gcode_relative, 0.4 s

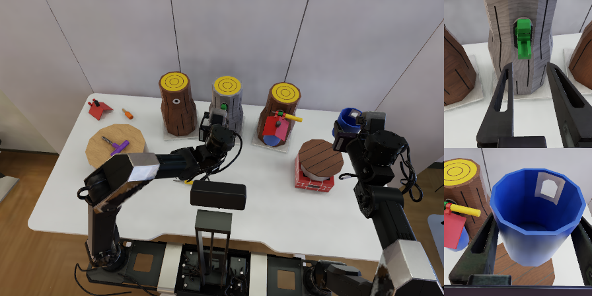R 327 -322 306, 97 2 -24, 2 -100 1, 63. L 379 24 202, 96 -7 -26, -7 -100 -2, 33. Camera -154 -17 865, 55 4 -83, 10 -99 3

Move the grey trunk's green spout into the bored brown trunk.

T1 G91 G1 X0.0 Y0.0 Z0.0 A0.0 B0.0 C0.0 S22.0
T2 G91 G1 X29.0 Y-2.0 Z-7.1 A0.0 B0.0 C0.0 S32.8
